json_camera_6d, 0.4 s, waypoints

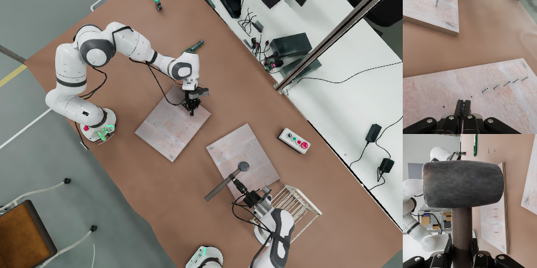R 151 215 1087, -64 -69 34, 19 28 94, 27. L -58 -122 1308, 0 85 53, -82 30 -49, 5. Camera 1357, 0 -11 -99
{"right": {"position": [0.151, 0.215, 1.087], "rotation": [0.742, -0.668, 0.054, 0.187, 0.284, 0.940], "gripper": 0.027}, "left": {"position": [-0.058, -0.122, 1.308], "rotation": [0.578, 0.435, -0.691, -0.816, 0.303, -0.492], "gripper": 0.005}}

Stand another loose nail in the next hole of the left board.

{"right": {"position": [0.151, 0.215, 1.087], "rotation": [0.743, -0.667, 0.054, 0.188, 0.285, 0.940], "gripper": 0.000}, "left": {"position": [-0.070, -0.085, 1.306], "rotation": [0.088, 0.460, -0.884, -0.996, 0.041, -0.078], "gripper": 0.000}}
